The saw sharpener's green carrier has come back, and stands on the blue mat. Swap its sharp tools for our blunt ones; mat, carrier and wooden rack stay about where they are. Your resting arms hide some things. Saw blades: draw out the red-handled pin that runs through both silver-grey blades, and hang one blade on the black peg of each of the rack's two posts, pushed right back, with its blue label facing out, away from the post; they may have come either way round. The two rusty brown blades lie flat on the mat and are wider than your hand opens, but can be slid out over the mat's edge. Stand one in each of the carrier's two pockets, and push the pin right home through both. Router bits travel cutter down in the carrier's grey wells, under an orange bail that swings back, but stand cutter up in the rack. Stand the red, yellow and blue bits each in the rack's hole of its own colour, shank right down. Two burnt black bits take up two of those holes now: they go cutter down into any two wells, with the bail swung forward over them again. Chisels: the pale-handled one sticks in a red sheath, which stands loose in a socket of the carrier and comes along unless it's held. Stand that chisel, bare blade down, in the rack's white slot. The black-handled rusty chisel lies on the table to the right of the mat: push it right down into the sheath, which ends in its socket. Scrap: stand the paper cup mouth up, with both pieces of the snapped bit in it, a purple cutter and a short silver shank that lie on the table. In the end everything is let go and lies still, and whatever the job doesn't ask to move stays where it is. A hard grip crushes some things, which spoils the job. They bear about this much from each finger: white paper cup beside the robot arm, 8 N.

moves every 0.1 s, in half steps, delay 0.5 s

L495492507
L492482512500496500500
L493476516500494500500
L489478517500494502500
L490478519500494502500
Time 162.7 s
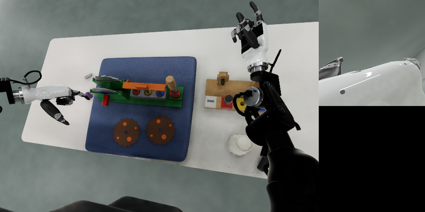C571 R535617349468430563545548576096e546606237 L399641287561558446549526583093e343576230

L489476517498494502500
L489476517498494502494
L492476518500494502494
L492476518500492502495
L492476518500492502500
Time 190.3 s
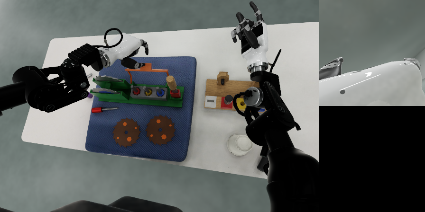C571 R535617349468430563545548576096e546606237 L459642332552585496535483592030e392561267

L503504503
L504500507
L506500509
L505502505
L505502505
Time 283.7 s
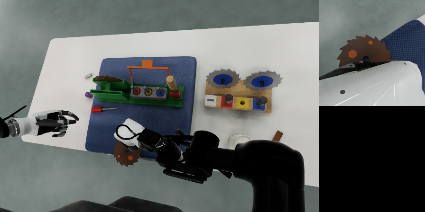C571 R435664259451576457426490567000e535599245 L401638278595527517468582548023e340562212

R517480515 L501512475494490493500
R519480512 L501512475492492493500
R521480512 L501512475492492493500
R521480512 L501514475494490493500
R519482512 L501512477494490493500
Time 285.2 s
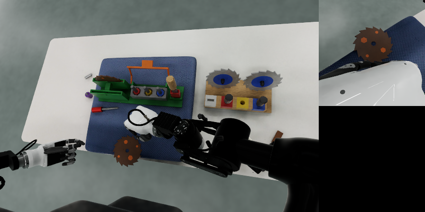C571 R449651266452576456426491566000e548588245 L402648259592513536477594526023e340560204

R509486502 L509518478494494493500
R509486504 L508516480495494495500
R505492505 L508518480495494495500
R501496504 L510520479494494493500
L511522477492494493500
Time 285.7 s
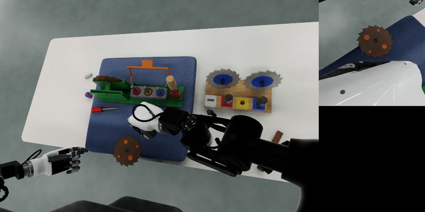C571 R453647268452576457426491566000e551585243 L403652253590510541481596520023e340560207

L512520479493494495500
L512520481495494495500
L512522481494496493500
L516524478492496493500
L516524478493496495500
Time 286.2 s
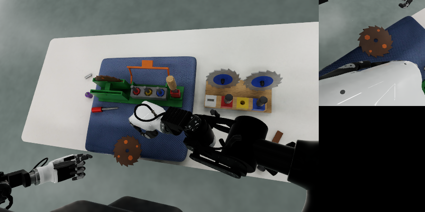C571 R454646268451576457426490567000e553584243 L405656248588506547485598514023e340563215

L516524480493496495500
L517524482495496495500
L519522484494496493500
L519522484492496493500
L512514489
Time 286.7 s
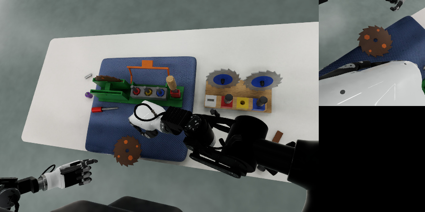C571 R454645268451576458426490567000e553583243 L408661244585504552490599509023e341569225

L513510495498498498500e499518494
L515512501500496498500e498522492
L510518488493496497500
L511516494
L514512497498498498500
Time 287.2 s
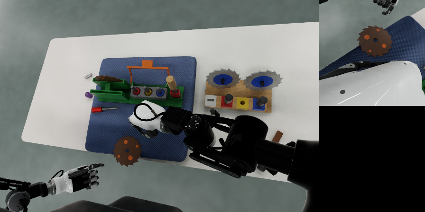C571 R454645268451576458426490567000e553583243 L412667241583503556494600504023e343577232

L512510499500498498500
L512510497499498496500e497516488
L510508500e494514483
L501514487494498501500
L501510496
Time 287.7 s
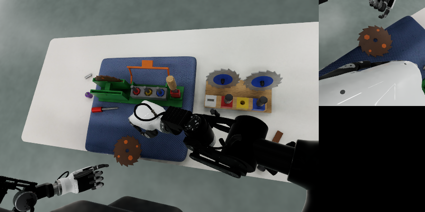C571 R454645268451576458426490567000e553583243 L415669241581502558496600502023e344582232

L506506499
L506506501500498498500
L506506501e497510488
L506506501e495508485
L500508492
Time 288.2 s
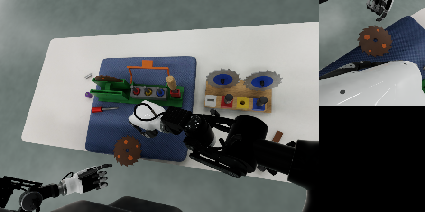C571 R454645268451576458426490567000e553583243 L418672241580502560498600500023e344586231

L502506498498498500500
L505504503
L507504503
L507506503
L507506503500498498500
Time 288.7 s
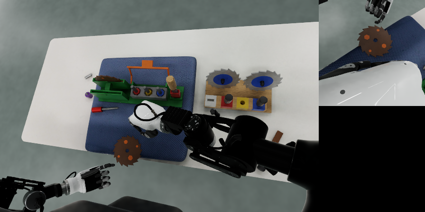C571 R454645268451576458426490567000e553583243 L419673241580501561499600500023e344588230

L505504503e495506487
Le495502485
L494506489
L497502497
hold
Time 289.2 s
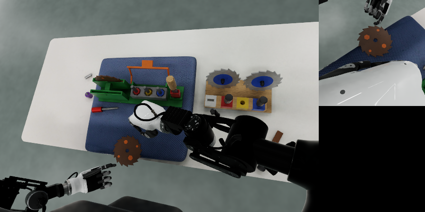C571 R454645268451576458426490567000e553583243 L420674241579501561500600499023e344589230

hold
hold
hold
L505500503
L508502507502502500500
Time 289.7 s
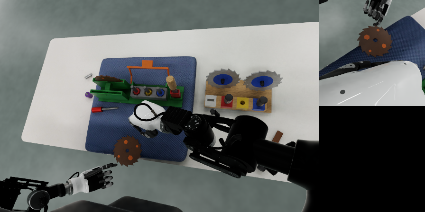C571 R454645268451576458426490567000e553583243 L421674242579500562501600499023e344590229

L510502508
L510502508502500498500
L510502506
L510502506503500497500
L508502507e497510488
L507502505e497506486
L501506496
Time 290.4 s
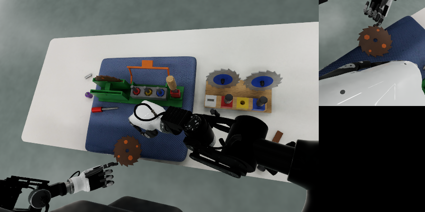C571 R454645268451576458426490567000e553583243 L422675243579500561501600500023e344591229

L504502501
L507500505
L509500504
L509500504
L509498504
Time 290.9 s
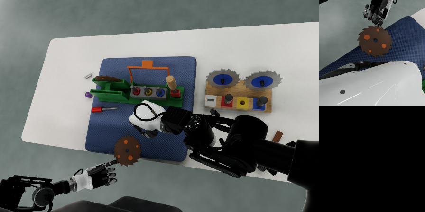C571 R454645268451576458426490567000e553583243 L424675244579498561502600501023e344593228

L510498506
L510498506
L507498505e498504490
L504500501500500500474e496502489
L498504492498500500474
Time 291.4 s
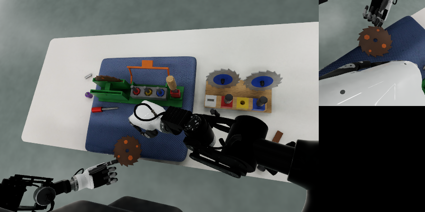C571 R454645268451576458426490567000e553583243 L425675245579498562501600501023e344593228

L501502496
hold
hold
hold
hold
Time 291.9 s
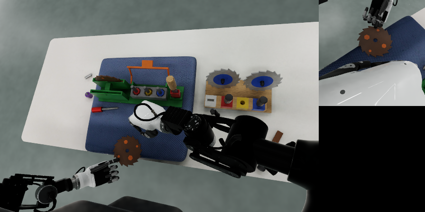C571 R454645268451576458426490567000e553583243 L426675246579498562502600502005e344594228

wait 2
L500490500
L500480500
L498474502
L498474502
L498474500
L498474500
L498474500
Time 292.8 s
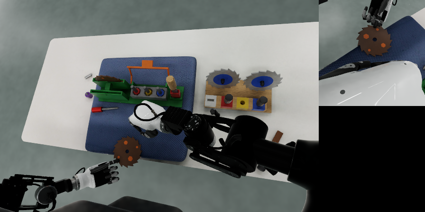C571 R454645268451576458426490567000e553583243 L427674246579498561502600501002e344593227

L498474502
L496474499507504505500
L493472497512510510500
L492472500515512511500
L490472502517512511500
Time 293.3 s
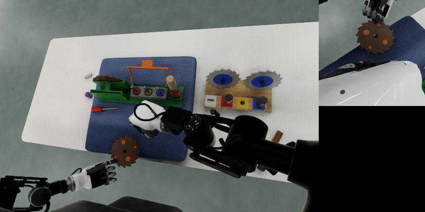C571 R454645268451576458426490567000e553583243 L427668246579497561502600501002e342588226

L489472504517512511500
L489472506517512511500
L490474510517510511500
L488474513517510511500
L489474515517512511500
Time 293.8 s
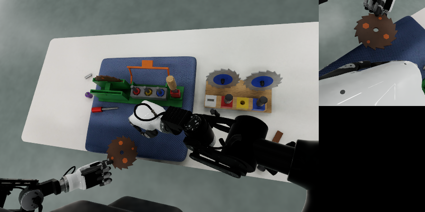C571 R454645268451576458426490567000e553583243 L426661245584497555497599510002e341581224

L489474517517510511500
L490474519514510509500
L490476519514510509500
L488476521516510509500
L488478521514510509500
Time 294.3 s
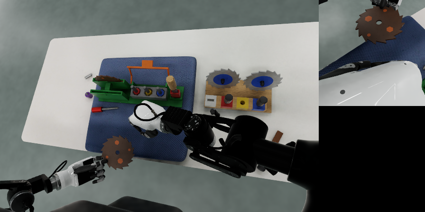C571 R454645268451576458426490567000e553583243 L424654247590498544490596526002e340573221

L489478523514510509500
L491478522516510509500
L491480522514510509500
L491482522514510507500
L491482524514508507500
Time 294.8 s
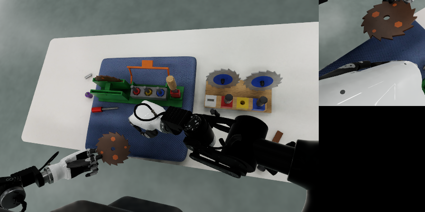C571 R454645268451576458426490567000e553583243 L422649251594501535485591539002e340566217

L489484525512508510500
L491482524514510507500
L489484525514508507500
L489486525512508508500
L489486527512508508500
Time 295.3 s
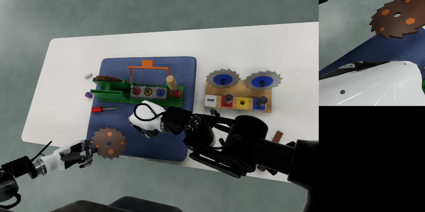C571 R454645268451576458426490567000e553583243 L420644256597504526483584552002e340562214

L489486527514508507500
L491486526512510508500
L491488526512508508500
L489488527514508507500
L491488526512510508500
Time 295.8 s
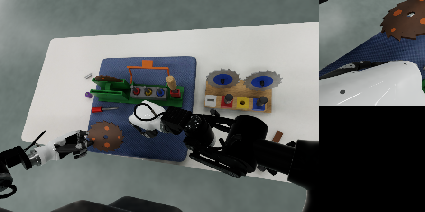C571 R454645268451576458426490567000e553583243 L417640262598508518482576562002e340560212

L492488528512508508500
L491488526512508508500
L493488524511508506500
L493490526511508506500
L494490528512510508500
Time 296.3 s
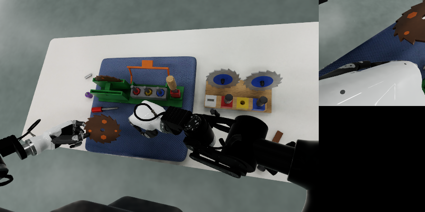C571 R454645268451576458426490567000e553583243 L415637269598514511483568572002e340560211

L494490528512510508500
L495490526511508506500
L495492526511508506500
L494492528512510508500
L494492530512510508500
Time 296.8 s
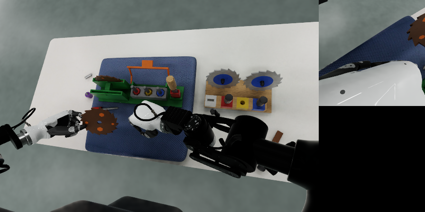C571 R454645268451576458426490567000e553583243 L413634275598519505484559579002e340561212

L496492528511508506500
L495492526511510506500
L495492526511510506500
L496494529511508506500
L498494529513510505500
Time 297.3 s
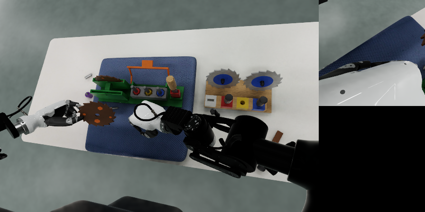C571 R454645268451576458426490567000e553583243 L411633282597526499488549586002e340562214

L498492527514510507500
L498494527512510508500
L498494527512510508500
L498494529513510505500
L498496529513510505500
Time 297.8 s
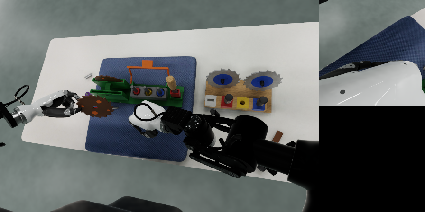C571 R454645268451576458426490567000e553583243 L409631289594533494492539592002e340564218

L498498527512510508500
L501496516507506505500
L503496516509506502500
L500498518509508504500
L500496518509508504500
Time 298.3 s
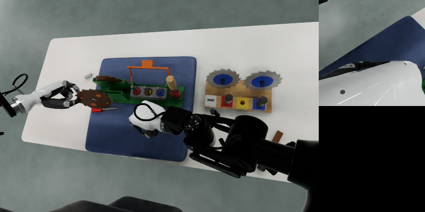C571 R454645268451576458426490567000e553583243 L408631296591540490498528596002e341566221

L501496516509508504500
L501498516509506504500
L501498516507506505500
L501498514507506503500
L501498512507506503500
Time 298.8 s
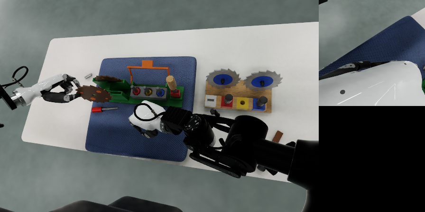C571 R454645268451576458426490567000e553583243 L407631300588546488503520598002e341568225

L500500510507504503500
L502498510507504503500
L502500510505504503500
L502498510504504501500
L502498508504504501500
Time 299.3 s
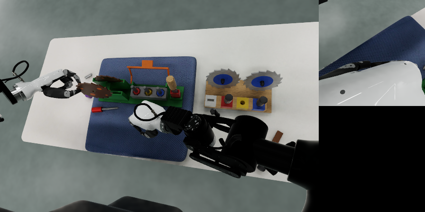C571 R454645268451576458426490567000e553583243 L407631304585550486508514599002e342569227

L501498506
L501498506504502501500
L502498508507504503500
L502500508505504503500
L502500508504504501500
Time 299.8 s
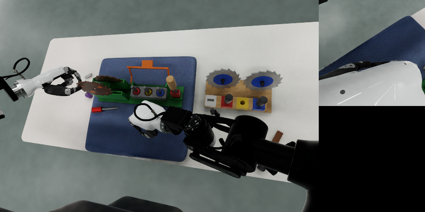C571 R454645268451576458426490567000e553583243 L407631306583553485511510599002e342570229

L502498508504504501500
L502500508505504503500
L502500508507504503500
L502498508
L501500504
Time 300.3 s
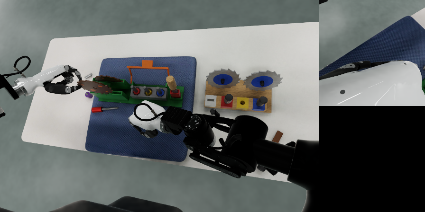C571 R454645268451576458426490567000e553583243 L407632308582556485514506599002e343571230

hold
hold
hold
hold
L503502497
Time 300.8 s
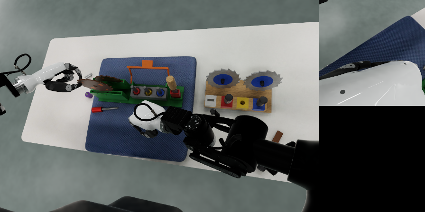C571 R454645268451576458426490567000e553583243 L407632310580558485516503599002e343571231

L505506497498500500500
L505508495
L503506497
L502506498
L502508498
L502508498
L502504500
L500506500
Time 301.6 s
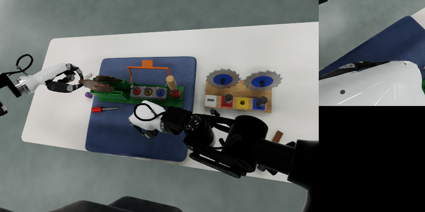C571 R454645268451576458426490567000e553583243 L407633309580558485516503599002e343571232

L500508500
L500508498
L500504500
L500506500
L500508500
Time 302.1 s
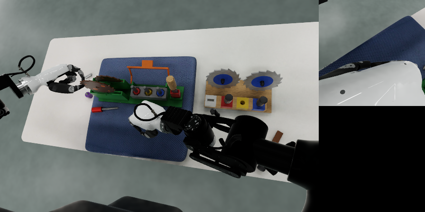C571 R454645268451576458426490567000e553583243 L408634309580558485516503599002e344572232

L500508498
L500506500
L502502500
L502500500
hold
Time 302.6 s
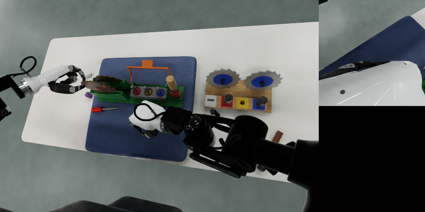C571 R454645268451576458426490567000e553583243 L408635309580558485516503599002e344572232

hold
L500512498
L500522500
L500528498
L500524500
L500516500
L500516500
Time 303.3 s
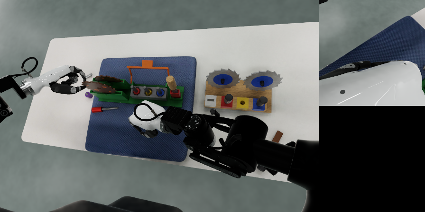C571 R454645268451576458426490567000e553583243 L408637309580558485516503599002e344573233

L500518500
L500518498
L500516498
L500516500
L500514500
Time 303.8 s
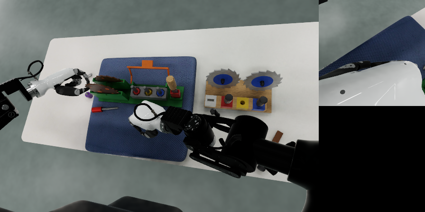C571 R454645268451576458426490567000e553583243 L408642309580558485516503599002e344575234

L500512500
L500512500
L500510500
L500510498
L500510500
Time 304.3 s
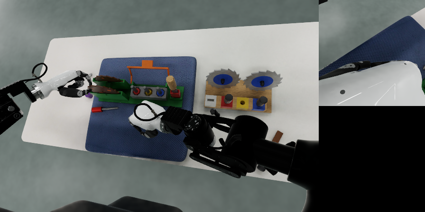C571 R454645268451576458426490567000e553583243 L408646309580558485516504599002e345577235

L500510500
L500508500
L500506498
L500506500
L500508500
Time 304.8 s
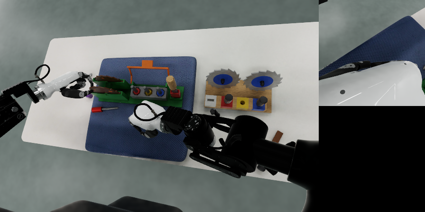C571 R454645268451576458426490567000e553583243 L408648309580558485516504599002e345578236

L500508500
L500508500
L500508500
L500508498
L500508498
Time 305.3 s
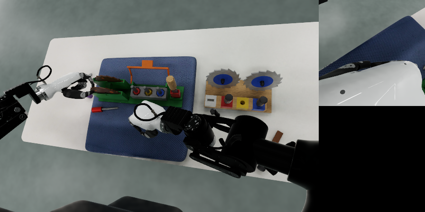C571 R454645268451576458426490567000e553583243 L408650309580558485516504599002e346579237

L500506500
hold
hold
hold
R508500498 L500500500500500500528
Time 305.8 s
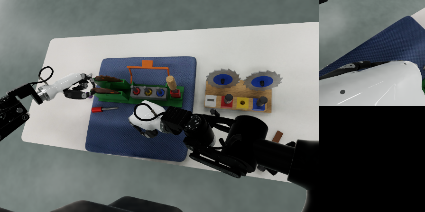C571 R454645268451576458426490567000e553583243 L408652309580558485516504599002e346579237

R514500497 L500500500500500500528
R518500498 L498500500500500500516
R518502496 L498500500500498500505
R520502496 L496498499
R520502496 L496496499
R520502498 L488492503
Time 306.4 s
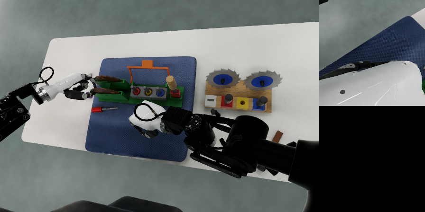C571 R455645268451576458426490567000e553583242 L408652309580558485516504599015e346580237

R518502498 L482488504
R520502498 L475482507
R523502495 L473480508
R525504495 L473478508
R516504497 L483474506500504502500
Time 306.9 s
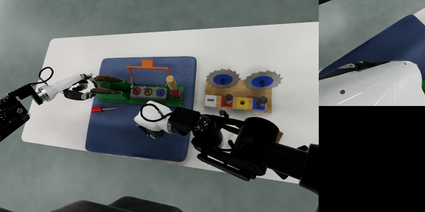C571 R459645268451576458426490567000e557582240 L407652309580558485516504599023e346579237

R506502499 L491470506501508504500
L498466509503510505500
L499466506505510505500
L503466505505512503500
L507468505503512503500
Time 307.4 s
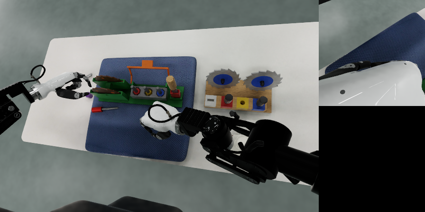C571 R464645267451576458426490567000e560581238 L402648309580558484516504599023e345577235

L511470506503510505500
L517472504503512505500
L521474504505512505500
L522474506505512503500
L523478501503512503500
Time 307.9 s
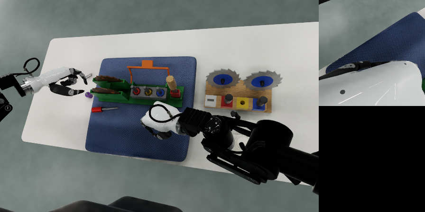C571 R464645267451576458426490567000e560581238 L402641310575561477526504596023e345575236

L525480503503512505500
L527482502505512505500
L529482502505510505500
L529486500503510505505
L531486500505510505505
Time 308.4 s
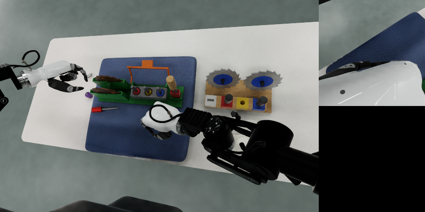C571 R464645267451576458426490567000e560581238 L406636310570566471536503593023e346573238

L531488502505510503500
L529488500503510503500
L529490502503510505500
L531490502505510505500
L533492499505510505500
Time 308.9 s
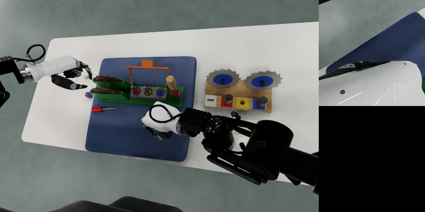C571 R464645267451576458426490567000e560581238 L412633310563570467544503590024e348572241

L531494500505508505500
L531494500505508505500
L531494500505510505500
L531496500505510503500
L531498502505508503500
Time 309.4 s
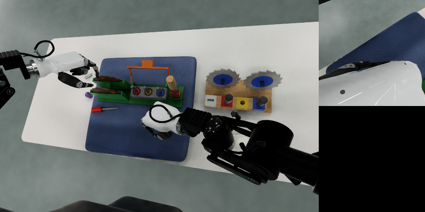C571 R464645267451576458426490567000e560581238 L419631310557574464552502586025e351572245

L531500502505508505505
L533500499505510505505
L530500498503510505500
L530502498503508505500
L529502502505508505500
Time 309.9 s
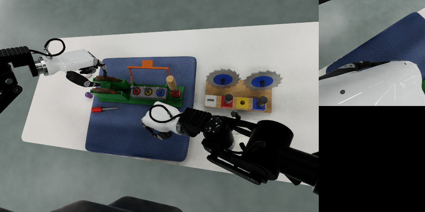C571 R464645267451576458426490567000e560581238 L426630309551578463558501582025e354571248

L531504500506508507500
L531504500507508505500
L530504498507510505500e515510513
L529506500505508505500
L528512498503508505500
